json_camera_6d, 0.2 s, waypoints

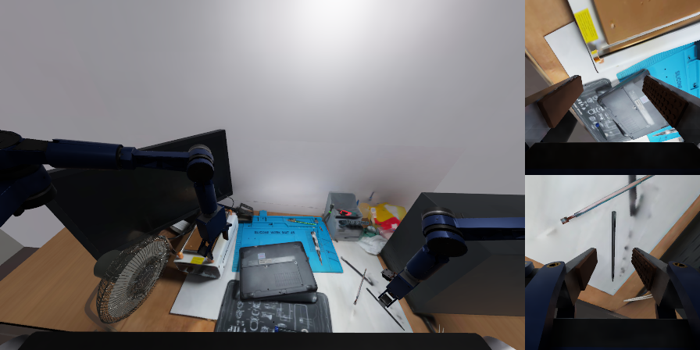R 422 418 576, 4 80 59, 89 -30 35, 47. L -156 258 604, -1 82 57, 47 -50 73, 74. Base. Camera 730, 1 -82 -57
{"right": {"position": [0.422, 0.418, 0.576], "rotation": [-0.461, -0.512, 0.725, 0.887, -0.300, 0.352], "gripper": 0.047}, "left": {"position": [-0.156, 0.258, 0.604], "rotation": [-0.884, -0.277, 0.377, 0.468, -0.501, 0.728], "gripper": 0.074}, "base": [0.000, 0.000, 0.000]}

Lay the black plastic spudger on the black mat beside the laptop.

{"right": {"position": [0.427, 0.442, 0.585], "rotation": [-0.462, -0.513, 0.723, 0.886, -0.300, 0.354], "gripper": 0.026}, "left": {"position": [-0.156, 0.259, 0.604], "rotation": [-0.883, -0.279, 0.379, 0.470, -0.500, 0.727], "gripper": 0.075}, "base": [0.000, 0.000, 0.000]}
